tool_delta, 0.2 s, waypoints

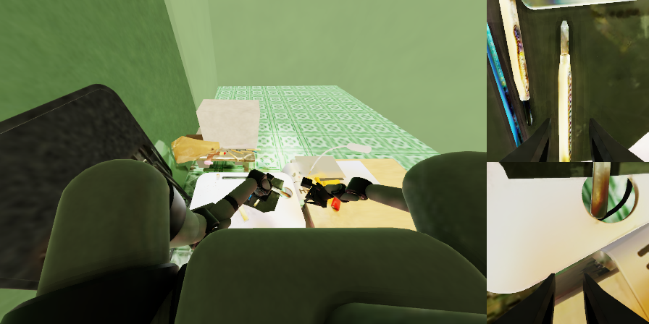R 320 624 337, -38 90 20, 47 0 89, 23. L 98 682 388, 15 97 21, 80 0 -60, 31. Base. Camera 726, 0 72 69, 100 0 0

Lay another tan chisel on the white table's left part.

R500500500500500500501 L497496505501500502500 B500500500
